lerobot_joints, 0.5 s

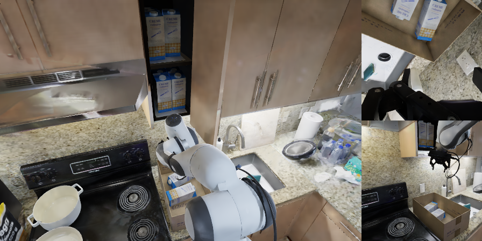R joints 9 -17 -5 -133 -19 139 68, 551 7 420, 38 -18 -91, 74 64 18, 85. Camera -253 157 1198, 81 -15 -57, -18 -98 -1
{"j1.pos": 9.1, "j2.pos": -16.8, "j3.pos": -4.9, "j4.pos": -133.4, "j5.pos": -18.8, "j6.pos": 138.5, "j7.pos": 67.9, "grip.pos": 99}

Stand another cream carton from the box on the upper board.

{"j1.pos": 7.9, "j2.pos": 1.2, "j3.pos": -5.3, "j4.pos": -132.0, "j5.pos": -9.3, "j6.pos": 145.6, "j7.pos": 76.2, "grip.pos": 100}
